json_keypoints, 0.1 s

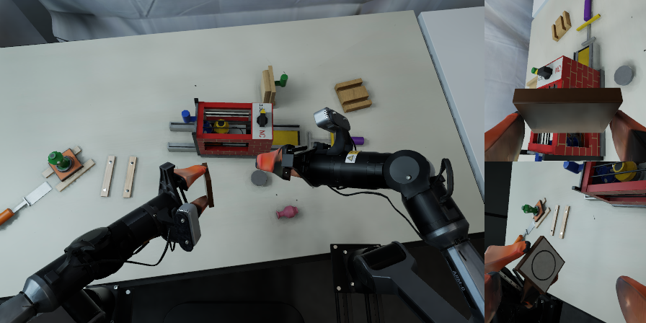R 195 -106 278, 35 73 -58, 4 -64 -77, 82. L 191 37 211, 52 -73 -45, -64 2 -77, 64. Camera 6 -2 869, 32 -7 -94, -14 -99 2
{"right": {"points": [152.3, -194.0, 348.0, 192.4, -73.7, 317.3, 196.7, -138.7, 238.5]}, "left": {"points": [129.1, 124.4, 265.3, 164.3, 37.8, 179.2, 217.6, 35.8, 243.5]}}

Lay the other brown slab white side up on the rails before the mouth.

{"right": {"points": [149.8, -175.7, 357.8, 176.1, -49.8, 335.7, 199.7, -110.4, 256.4]}, "left": {"points": [122.7, 134.3, 279.5, 158.7, 31.5, 217.5, 207.5, 42.5, 269.6]}}
